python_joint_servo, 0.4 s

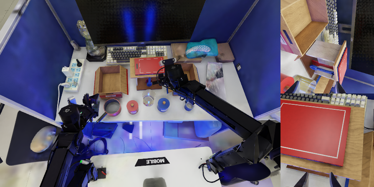R joints 31 95 76 -18 11 13, 443 -91 200, 75 21 -62, 22 -97 -6, 24. L joints -2 53 37 -9 15 -81, 327 245 212, 85 -31 -43, 40 -15 90, 40. Camera 36 48 833, 44 -2 -90, -7 -100 -2
right.servo_j([0.535, 1.663, 1.326, -0.307, 0.198, 0.230])
right.gripper.move(0.024)
left.servo_j([-0.036, 0.918, 0.644, -0.151, 0.267, -1.422])
left.gripper.move(0.040)

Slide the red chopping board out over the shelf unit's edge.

right.servo_j([0.544, 1.682, 1.365, -0.289, 0.214, 0.251])
left.gripper.move(0.041)
